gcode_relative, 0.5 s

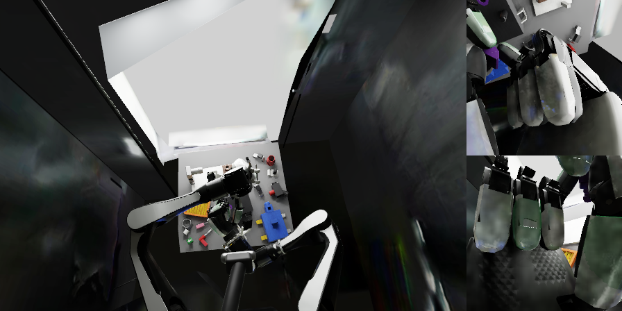R 375 15 230, 91 -36 -22, -39 -91 -13, 12, tips 48 86 67, 52 51 73, 23 78 2, 36 76 -13, 48 75 -28. L 378 14 233, -46 -2 -89, 85 -30 -44, 12, tips 30 -94 63, 34 -59 68, 9 -85 -1, 27 -83 -16, 40 -82 -29. Camera 74 8 1189, 43 0 -90, -4 -100 -2

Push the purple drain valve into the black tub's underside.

T1 G91 G1 X-0.6 Y1.1 Z0.9 A-0.1 B-0.1 C0.4 S35.1
T1 M100 (thumb) -0.1 7.7 2.4
T1 M100 (index) 0.2 -6.1 2.4
T2 G91 G1 X2.4 Y-1.2 Z0.4 A-0.3 B-0.6 C-0.1 S0.0
